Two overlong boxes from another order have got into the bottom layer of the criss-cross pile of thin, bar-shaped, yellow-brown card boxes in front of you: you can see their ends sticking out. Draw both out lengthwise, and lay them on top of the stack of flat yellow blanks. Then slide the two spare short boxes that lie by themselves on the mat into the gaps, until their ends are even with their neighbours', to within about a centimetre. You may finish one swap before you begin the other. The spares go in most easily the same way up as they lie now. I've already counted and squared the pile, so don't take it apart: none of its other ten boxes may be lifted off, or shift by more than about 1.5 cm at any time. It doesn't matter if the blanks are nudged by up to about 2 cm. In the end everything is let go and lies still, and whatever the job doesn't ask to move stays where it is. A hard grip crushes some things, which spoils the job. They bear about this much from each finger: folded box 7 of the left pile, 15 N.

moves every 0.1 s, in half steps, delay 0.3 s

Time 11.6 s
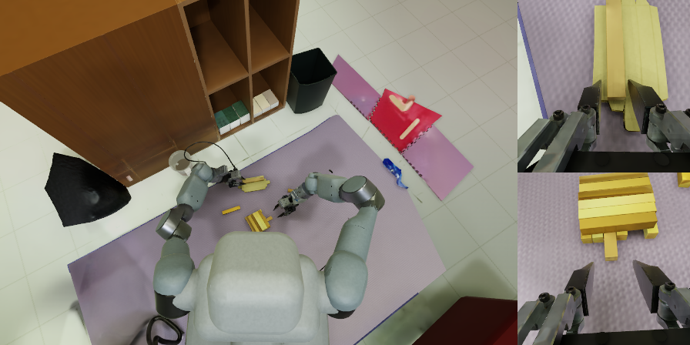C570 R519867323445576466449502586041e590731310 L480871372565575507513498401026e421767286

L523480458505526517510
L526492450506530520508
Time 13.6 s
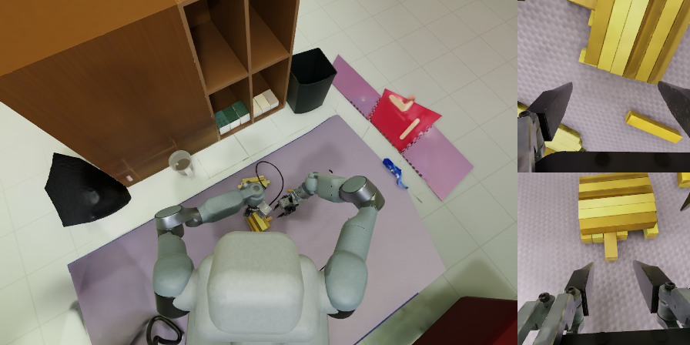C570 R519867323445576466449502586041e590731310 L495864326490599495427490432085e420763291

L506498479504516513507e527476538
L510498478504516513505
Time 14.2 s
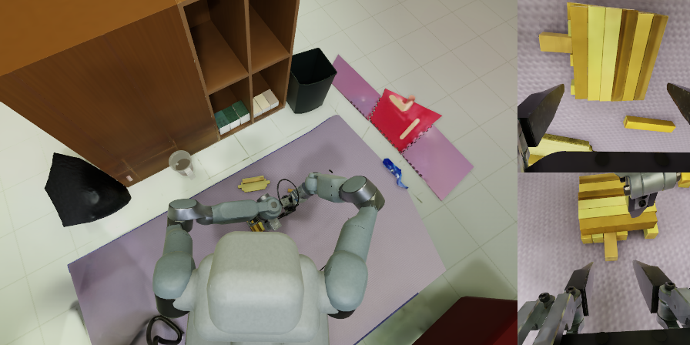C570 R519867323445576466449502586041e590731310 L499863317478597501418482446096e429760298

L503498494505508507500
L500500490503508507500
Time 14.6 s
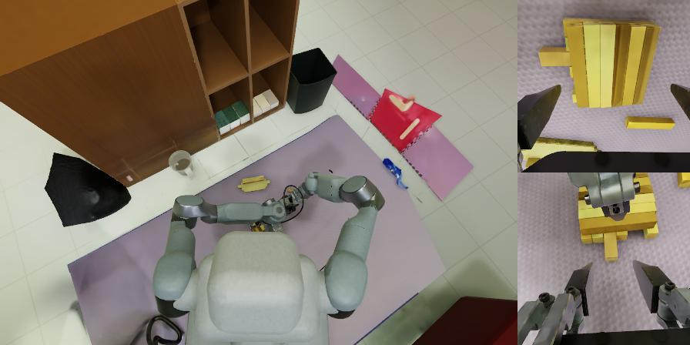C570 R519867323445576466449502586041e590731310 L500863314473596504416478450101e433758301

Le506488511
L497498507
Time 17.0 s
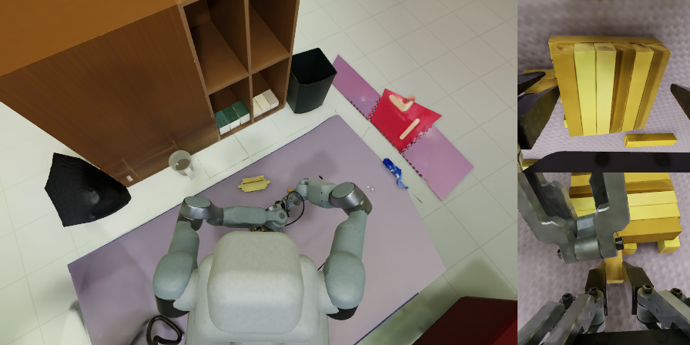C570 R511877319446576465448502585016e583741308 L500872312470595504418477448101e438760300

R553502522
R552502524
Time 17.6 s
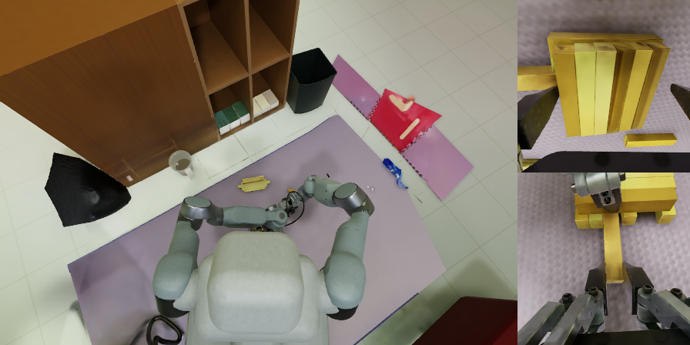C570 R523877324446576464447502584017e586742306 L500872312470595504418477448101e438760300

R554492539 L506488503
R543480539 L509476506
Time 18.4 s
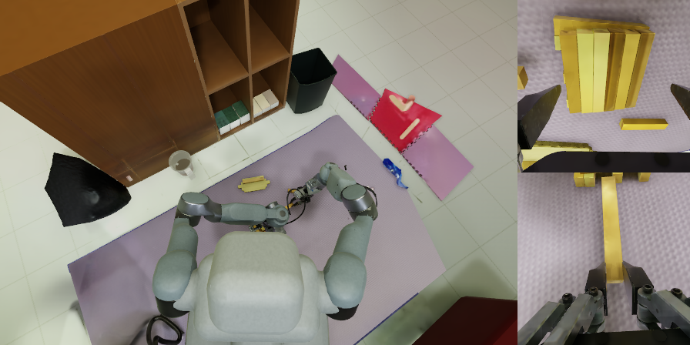C570 R538868339446577466449503586017e590742304 L500862313473596503419479446101e433756303

R450492558500518502500 L465498512497470475494
R449496553500518500500 L464500509496470477494
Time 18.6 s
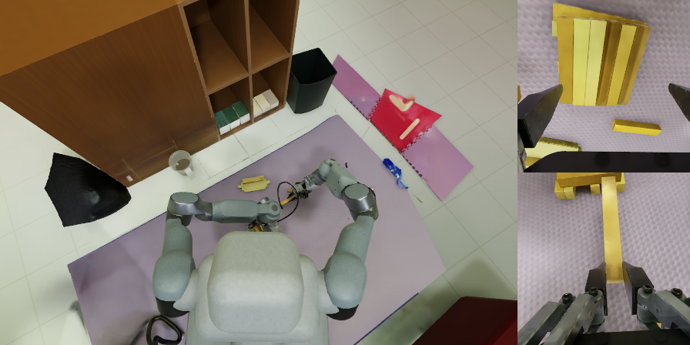C570 R534866344444577469455503589017e589742305 L495862315480598498424484437097e424755302

R447500543500518498500 L466500510496470477494
R440498537500518498500e486510499 L468500510496470477494
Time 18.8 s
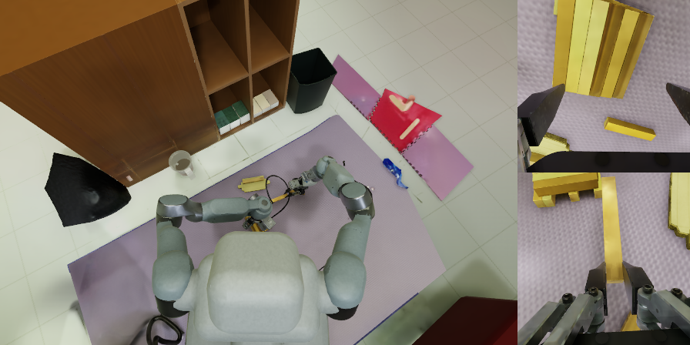C570 R529865351441576473460502592017e585742306 L491862316490599496430490429093e415754298

R435496532502516498500e490508500 L461500513496470477494
R423494530502518502500 L463500513496470477494e438506429
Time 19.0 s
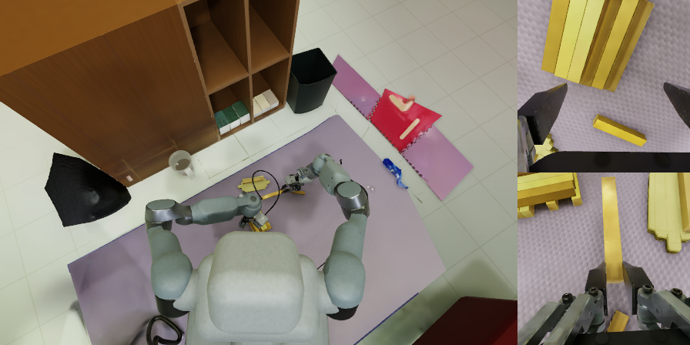C570 R524865355441577477467503594017e583743306 L488862317499600494437494422089e407754292

R425498520500516500500 L461500513498470477494e445504428
R427500520500516498500 L464500509496470477494
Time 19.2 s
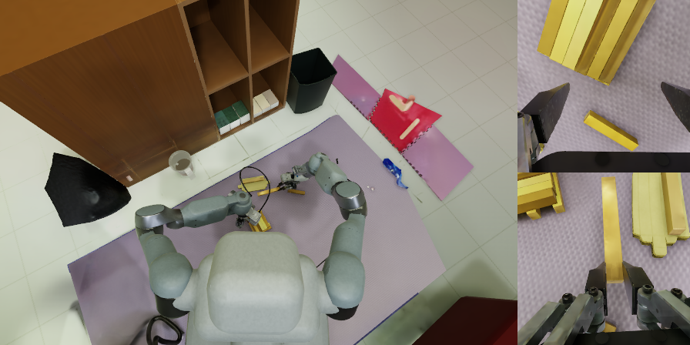C570 R518865359441578482473502596017e582744307 L484862319508599493446498416085e400754286

R444514514501510496500 L459500512496470479494
R457526510501506496500 L458502516498468479494
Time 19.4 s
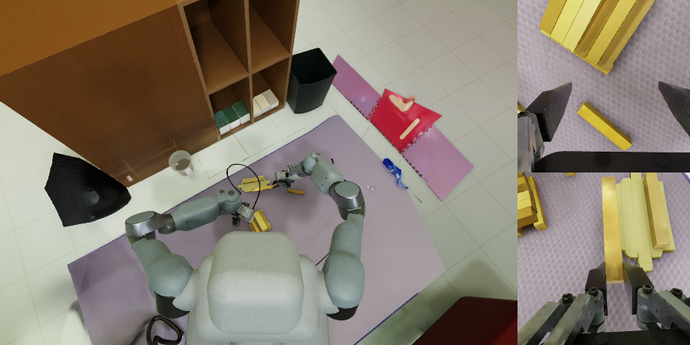C570 R511865362440579486480502598017e580744307 L480862320517598493455502410081e394754280

R483540505501504494500 L454504516496468479494
R498548502501502494500 L453506513496470479494
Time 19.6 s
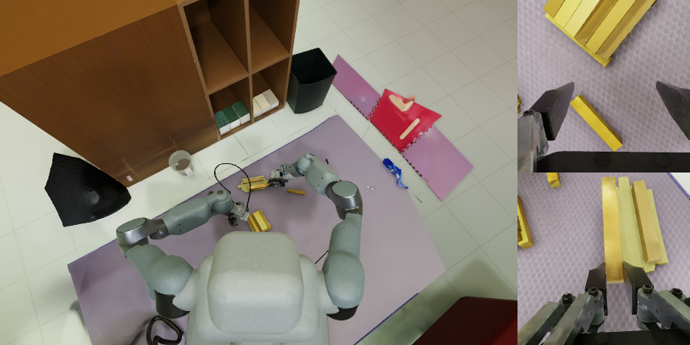C570 R505866364441580488483502599017e577745307 L476861321526596494465503406077e389753274

R504532501 L452506517498470479494
R502512498 L452506515496470479494
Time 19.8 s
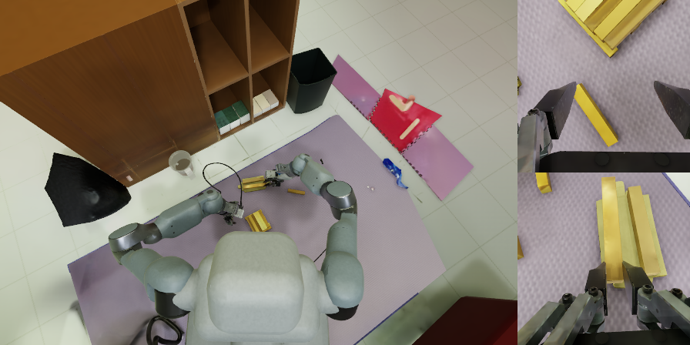C570 R502870364442581489485502599017e572747307 L472861322535594496477504403073e385752268

R502502498 L452506515496468479494
L450506515498470481494
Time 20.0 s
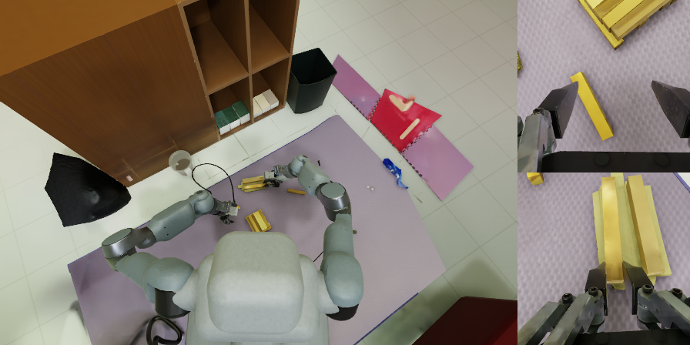C570 R502873365443581490485502599017e569749307 L468861324543590499487505401069e382750264

L466506506498482489494
L472506507498484491494
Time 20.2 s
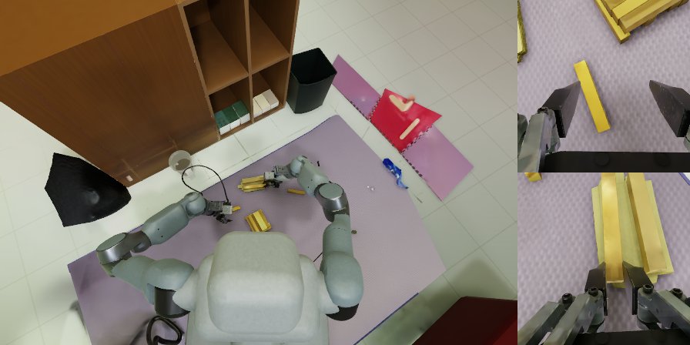C570 R503874365443582490486502599017e569749307 L464861326551586503499504400066e379749259

L478500510498482487494
L466506508498484489494
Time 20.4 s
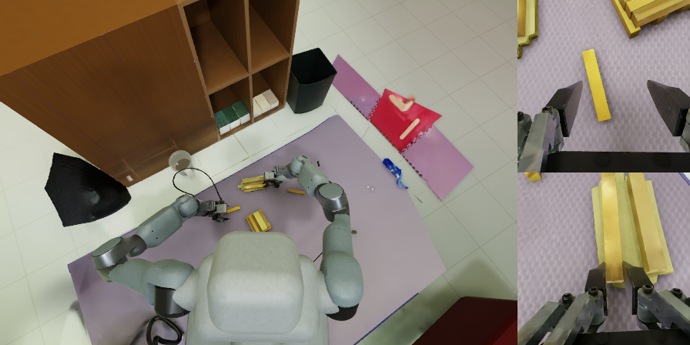C570 R503874365443582490486502599017e569749307 L459862327554584506507503400062e378748257

L475506505497488493494
L480506506499490494494
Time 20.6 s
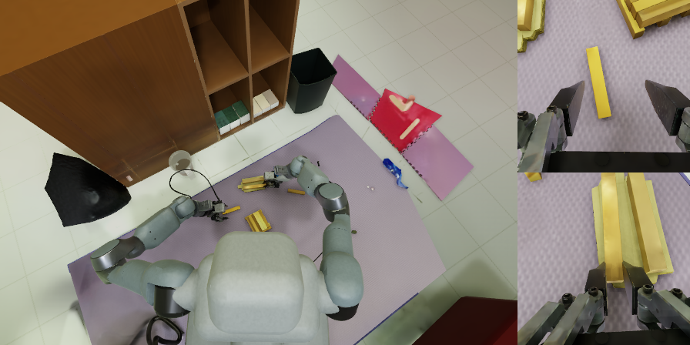C570 R503874365443582490485502599017e569749307 L459861328558581509513502401058e377748255

L482502507499490494494
L476504506499488494494
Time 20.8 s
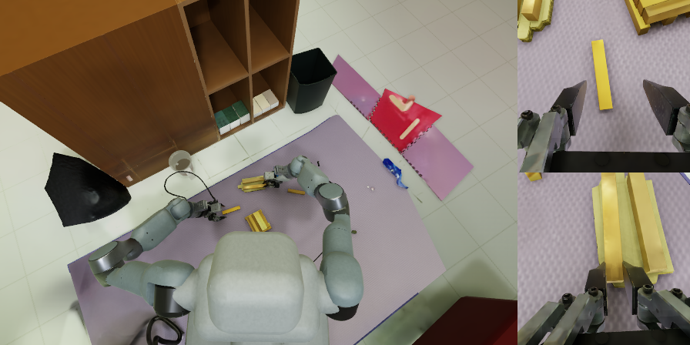C570 R503874365443582490485502599017e569749307 L456862328560579511517500402054e377748253

L480502506499488494500e501506482
Re503508493 L481506502499490496500
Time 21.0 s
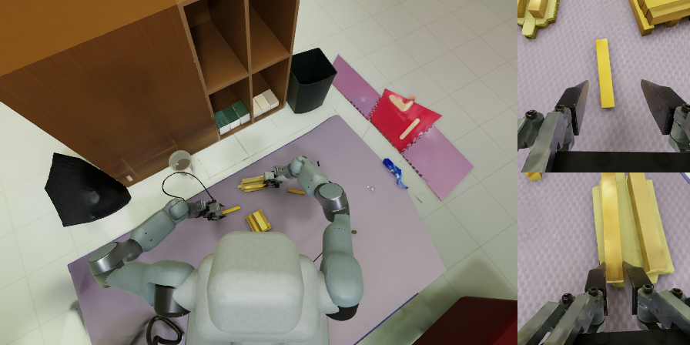C570 R503874365443582490485502599017e569749307 L455862329562578513521500402050e377748253

Re503508493 L491504502499494496500
R496498501 L496502501
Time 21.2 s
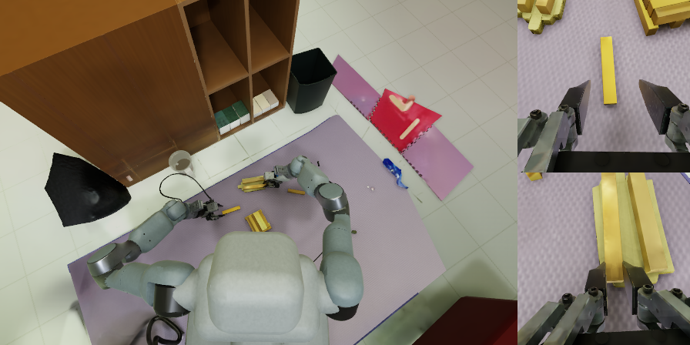C570 R503874365443582490485502599017e569750307 L453862329563576515524499403047e376748251

hold
hold
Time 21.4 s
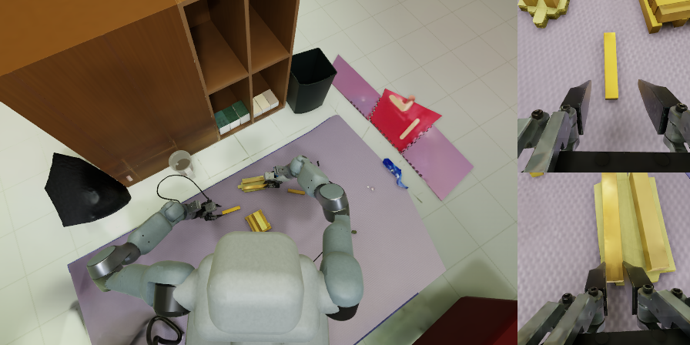C570 R503874364443582490485502599017e569750306 L452862329564575516527498404046e377748250

hold
hold
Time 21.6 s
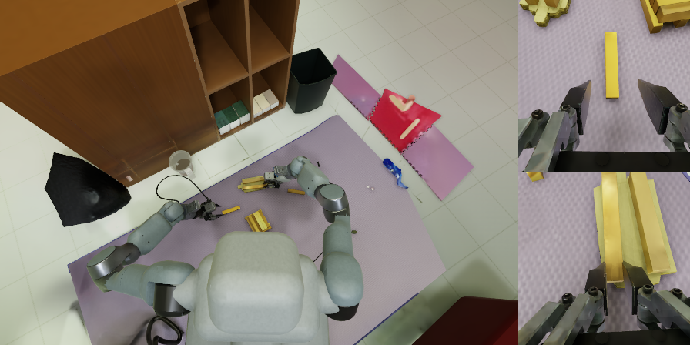C570 R503874364443582490485502599017e569750306 L452862330564575516527498404046e377748250

hold
hold
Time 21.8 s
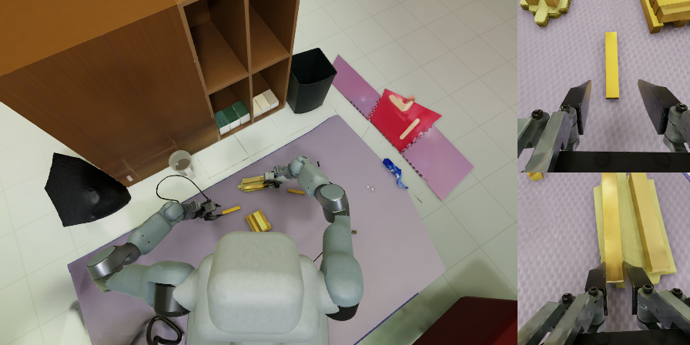C570 R503874364443582490485502599017e569750306 L452862330564575516527498404046e377748250

hold
hold
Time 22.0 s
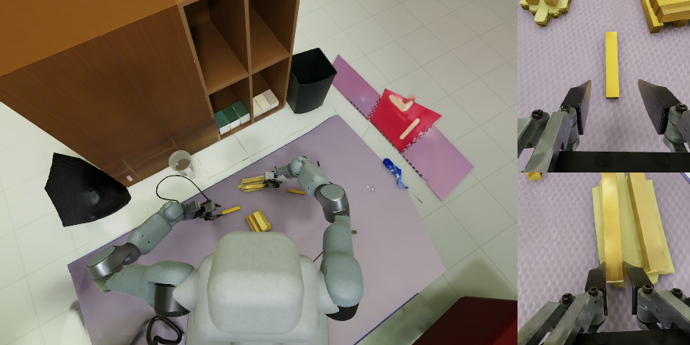C570 R503874365443582490485502599017e569750306 L452862330564575516527498404046e377748250

R500500500500500500514
R500500500500500500509
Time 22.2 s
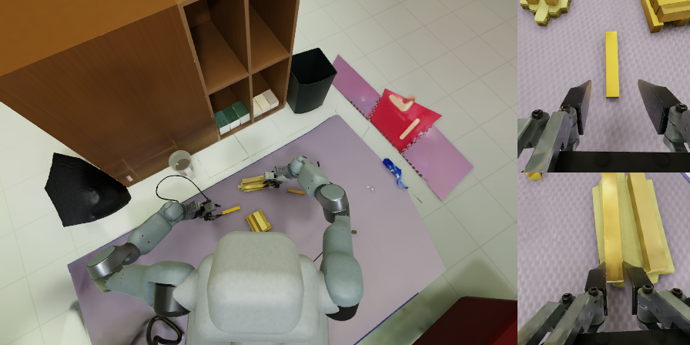C570 R503874364443582490485502599017e569750306 L452862330564575516527498404046e377748250

R500500500500500500506
hold
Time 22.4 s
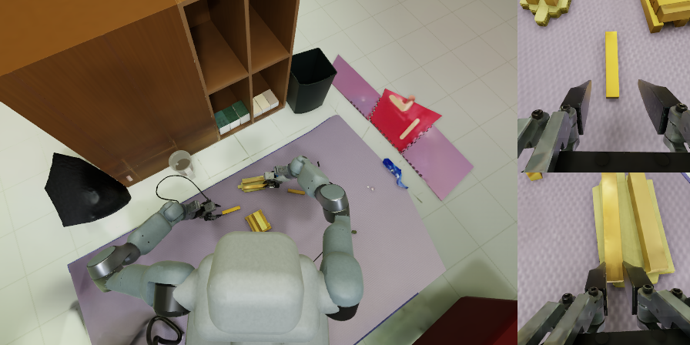C570 R503874364443582490485502599019e569750306 L452862330564575516527498404046e377748250

hold
hold
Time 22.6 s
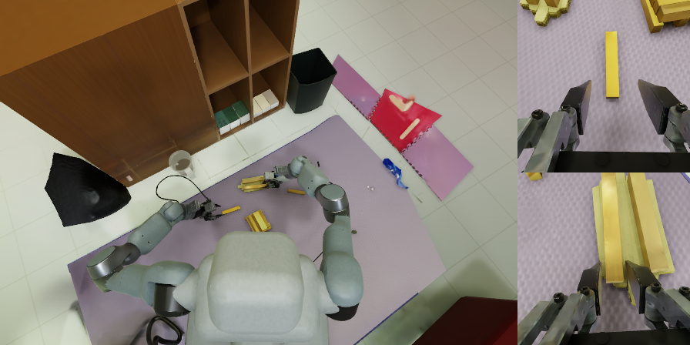C570 R503874364443582490485502599026e569750306 L452862330564575516527498404046e377748250

R512478500
R524456503
R542452506502502500500
R545462501502504502500
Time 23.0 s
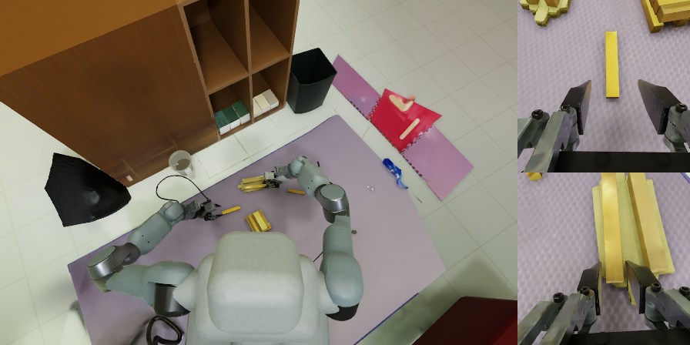C570 R503873363443582489485503599026e572749306 L452862330564575516527498404046e377748250

R555480490499508504500
R559488491501510504500
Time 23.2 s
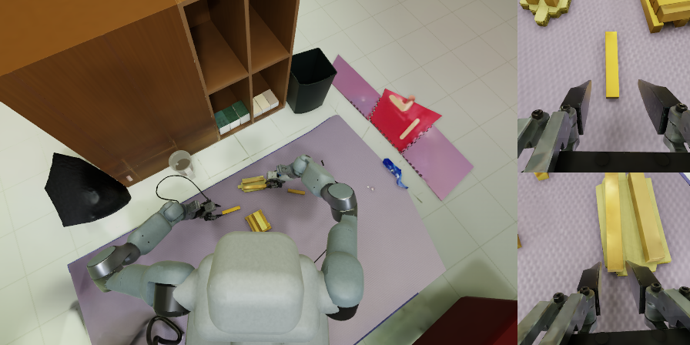C570 R508868364443582490487502599026e579746306 L452862330564575516527498404046e377748250

R561494489501510504507
R560496485501510504507
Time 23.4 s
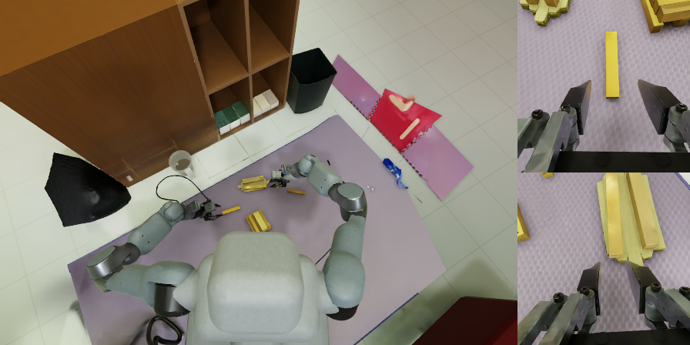C570 R514866363442581491489503599026e586744304 L452862330564575516527498404046e377748250

R560498487501510504507e550502465
R562496487499510504500e546504464
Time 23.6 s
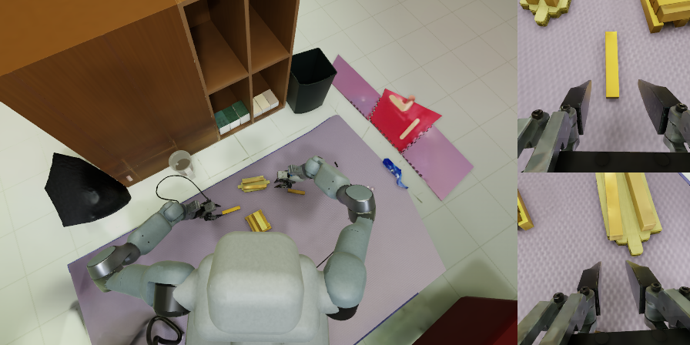C570 R522866362441581494493502600028e592743302 L452862330564575516527498404046e377748250

R560496487499510506505
R562496487501510504500
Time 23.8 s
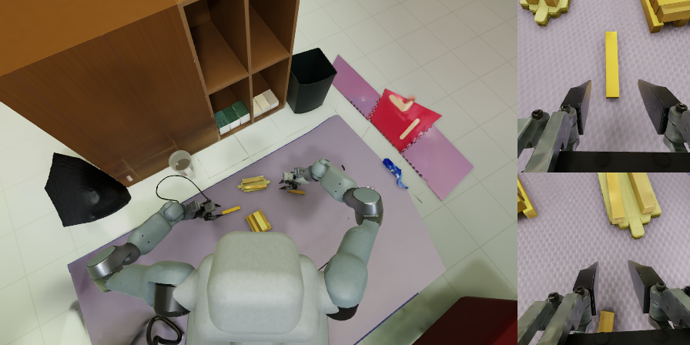C570 R528865361441580497496501600033e597743298 L452862330564575516527498404046e377748250

R563498488501512504505
R561496489499510504500
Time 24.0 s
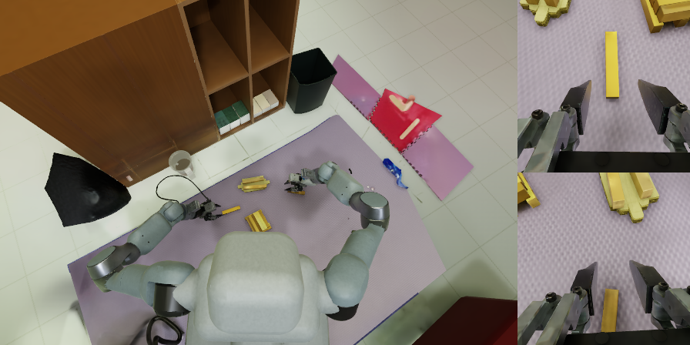C570 R535865360439579498500502600035e602742295 L452862330564575516527498404046e377748250

R536498493500506502500
R531498496502506502500
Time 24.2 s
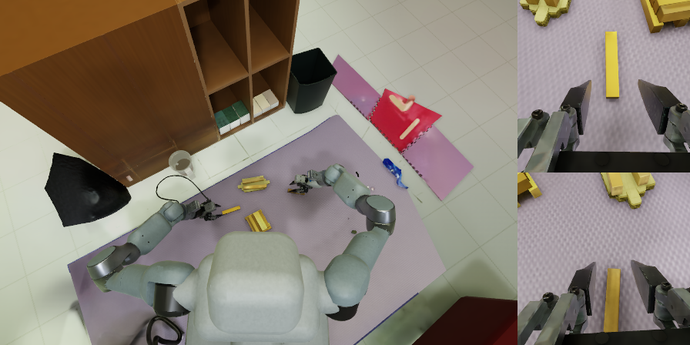C570 R542865358438579501504502600038e606742292 L452862330564575516527498404046e377748250

R531498496501506504500
R540500495500506502500
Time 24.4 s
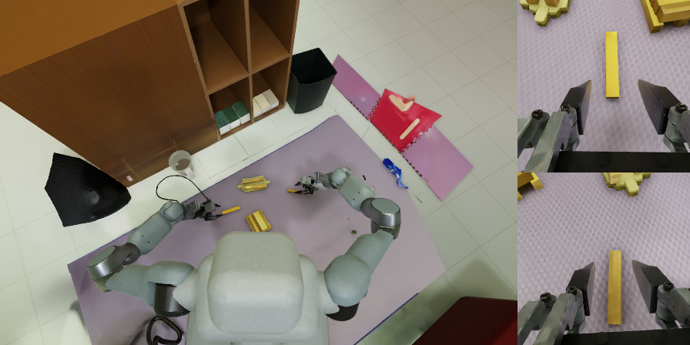C570 R547865357438578502506502600040e608741290 L452862330564575516527498404046e377748250

R527498497
R519498498500504502505
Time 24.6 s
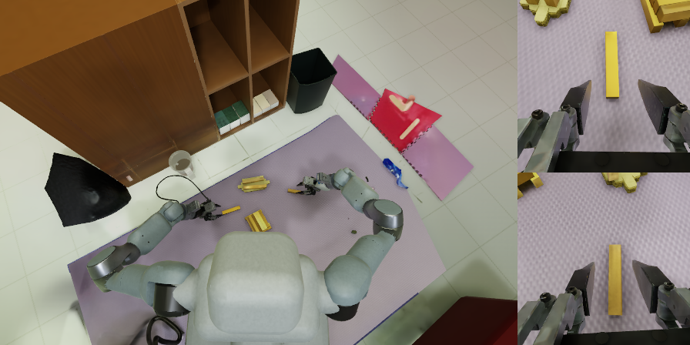C570 R550865357437577504508502600040e610741288 L452862330564575516527498404046e377748250

R516498499502504502505
R519500498
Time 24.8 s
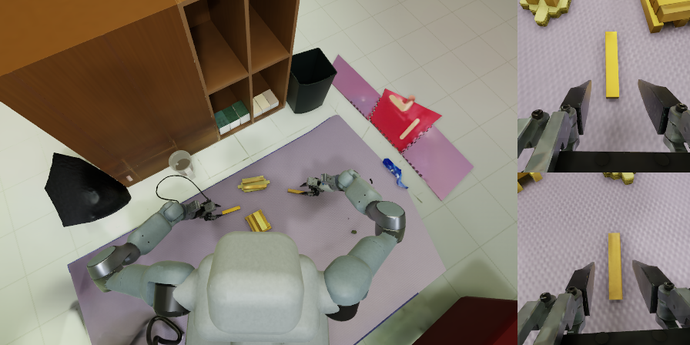C570 R553865356437578504509502600040e611741287 L452862330564575516527498404046e377748250

R516498499500504500500
R512498500
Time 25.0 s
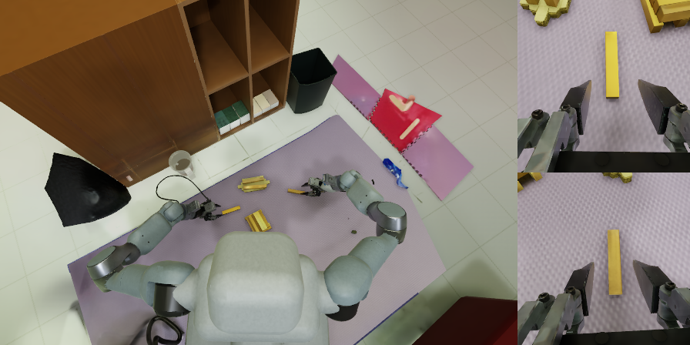C570 R555864356436577505511502599043e612741287 L452862330564575516527498404046e377748250

R512498500
R513500498502502502500e505508487
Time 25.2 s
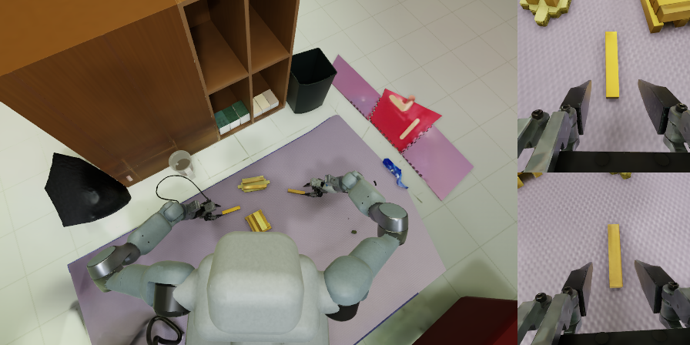C570 R557864356437577506512502599044e612740286 L452862330564575516527498404046e377748250

R510500500e504508489
R506500499
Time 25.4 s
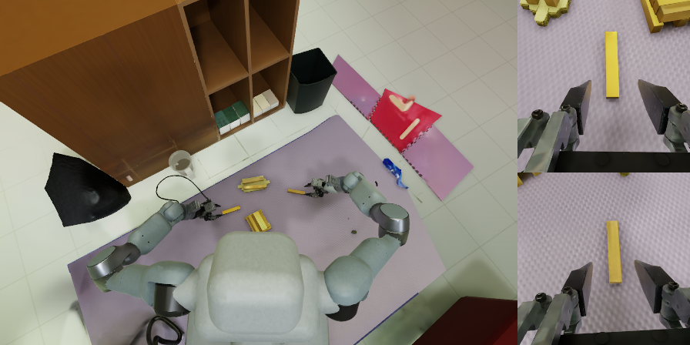C570 R558864355437577506512502599044e613740285 L452862330564575516527498404046e377748250

hold
hold
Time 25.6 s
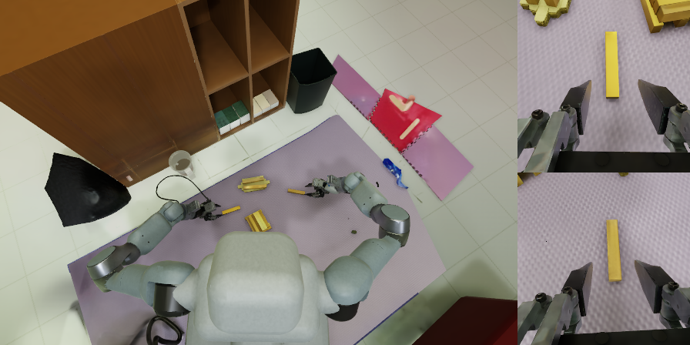C570 R559865355436577507513502599044e613741284 L452862330564575516527498404046e377748250

hold
hold
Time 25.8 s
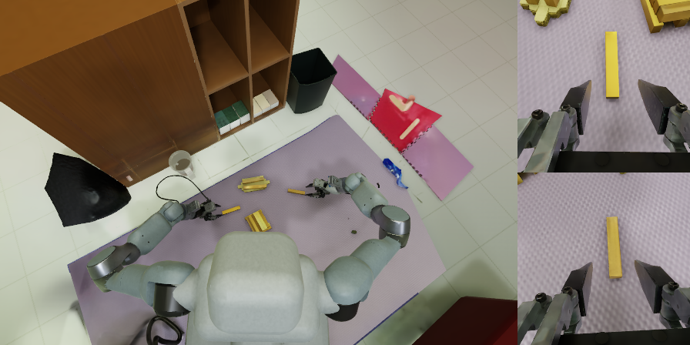C570 R559864355436577507513502599044e613742284 L452862330564575516527498404046e377749250

hold
R493524507500500500495 L507524503500500500495
R488546510500500500495 L513548505500500500495
R489538504498500500494 L510538502500500500494
R498532502498502500494 L502530502500498502494
R499532504500502500494 L501530506502500502494
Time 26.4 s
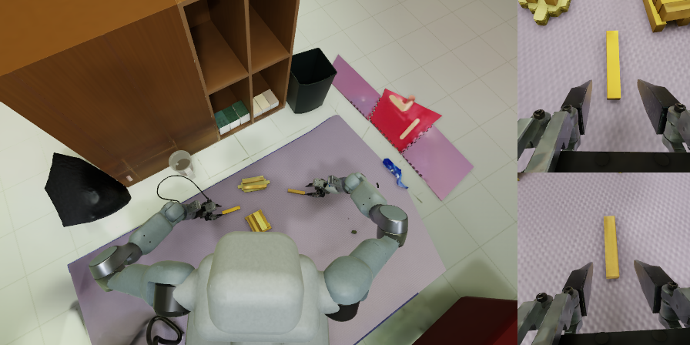C570 R557868356436576507512501599041e610744286 L454867330564575516527498404042e379751251

R492536498500500500494 L507534503500500500494
R496532499500500500494 L502530502500500502494
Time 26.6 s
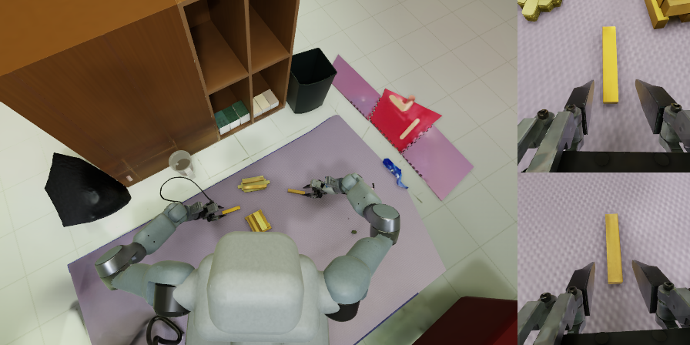C570 R558871357436576507513502599037e606747287 L454869330564575517528498404039e381754251

R500524502500502498494 L500524502500500502494
R500514500498502498494 L500512502500500500494
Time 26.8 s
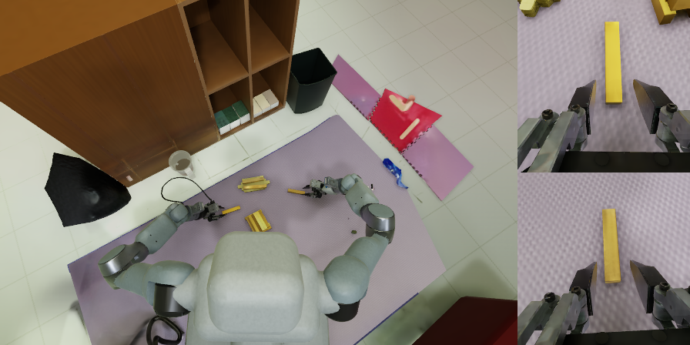C570 R556874357435576507513502599033e603749288 L455873331564575517527498404035e383755252

R500506500498500500494 L498504502500500500494
R500504500500500500494 L498500502500500502494
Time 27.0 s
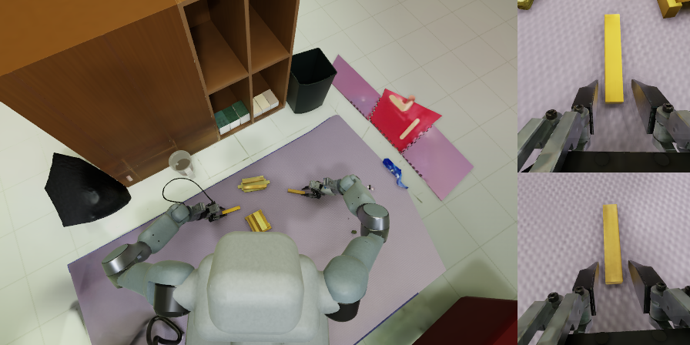C570 R556877357436576507513502599029e601751288 L455875331564575517527498404031e384757253

R500502500500500500494 L500500502500500500494
R500502498500500500494 L502498502502500500494
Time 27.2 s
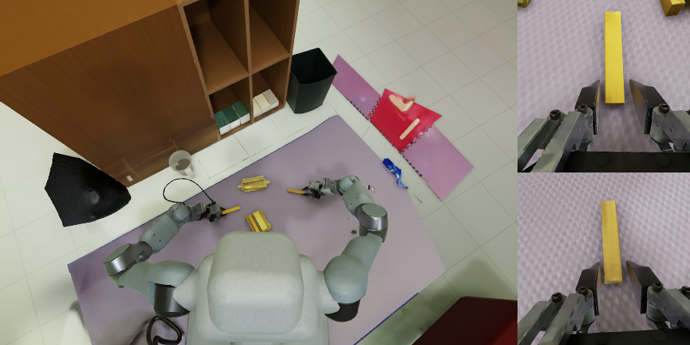C570 R556877357436576507513502599026e600751289 L455876331564575517527498404027e385757253

R500502500500500500494 L500500500500500500494
R498500500500500500494 L500500498500502500494
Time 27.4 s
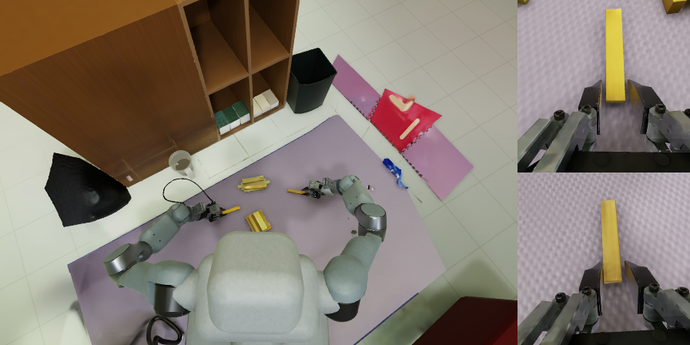C570 R556877357436576507513502599022e600752289 L455876331564575517528498404023e385757253

R498500500500500500494 L500500500500500500494
R500500500500500500494 L498500502500500500494
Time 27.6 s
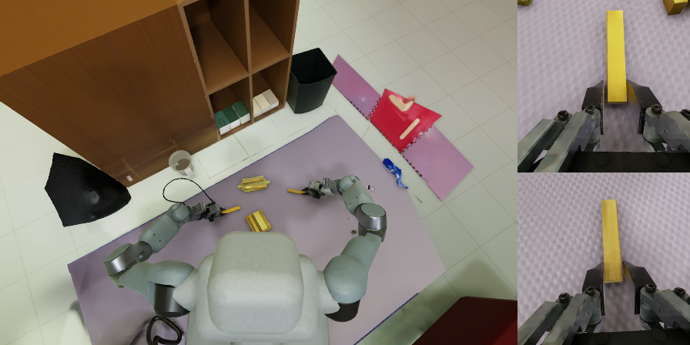C570 R556877357436576507513502599018e600752289 L455876331564575517528498404019e385757253

R502500500500500500495 L498500500500500500495
R500500500500500500507 L498500500500500500495
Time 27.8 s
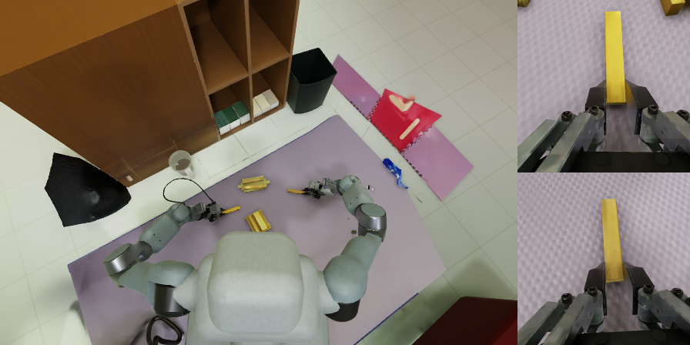C570 R556877357436576507513502599017e600752289 L455876331564575517527498404017e385757253

R498484500 L498484500500500500507
R498468500 L500468500
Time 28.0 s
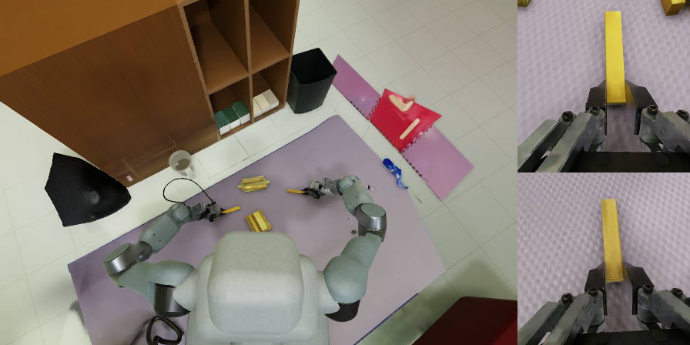C570 R556877357436576507513502599017e600752289 L455876331564575517527498404017e385757253

R502474502 L504474501
R498488502 L508488502
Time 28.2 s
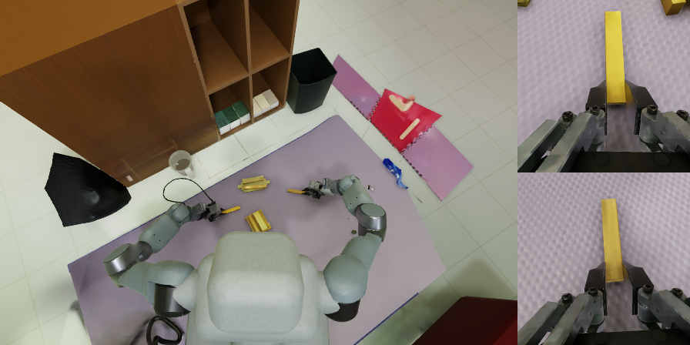C570 R556877356436576507513503599017e601750288 L455875331564575516527498404017e384756253

L504498499
hold
